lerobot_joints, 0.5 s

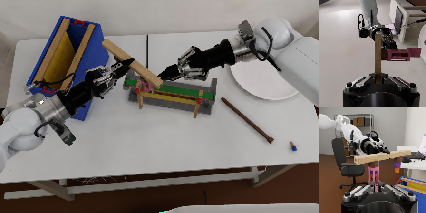R joints 22 49 -68 69 77 11 -73, 496 16 388, -26 94 -22, 96 26 1, 9. L joints -18 -16 71 -112 19 -13 -21, 511 88 438, 58 -81 0, 0 0 -100, 14. Camera 108 26 1081, 40 -1 -91, -2 -100 0
{"right_j1.pos": 21.9, "right_j2.pos": 49.4, "right_j3.pos": -68.1, "right_j4.pos": 68.5, "right_j5.pos": 77.2, "right_j6.pos": 10.6, "right_j7.pos": -72.8, "right_grip.pos": 10, "left_j1.pos": -17.5, "left_j2.pos": -16.2, "left_j3.pos": 71.3, "left_j4.pos": -112.4, "left_j5.pos": 18.5, "left_j6.pos": -13.4, "left_j7.pos": -21.3, "left_grip.pos": 15}

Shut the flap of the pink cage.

{"right_j1.pos": 13.8, "right_j2.pos": 48.1, "right_j3.pos": -66.7, "right_j4.pos": 65.6, "right_j5.pos": 81.3, "right_j6.pos": 18.7, "right_j7.pos": -72.2, "right_grip.pos": 0, "left_j1.pos": -17.5, "left_j2.pos": -16.2, "left_j3.pos": 71.3, "left_j4.pos": -112.4, "left_j5.pos": 18.5, "left_j6.pos": -13.4, "left_j7.pos": -21.3, "left_grip.pos": 0}
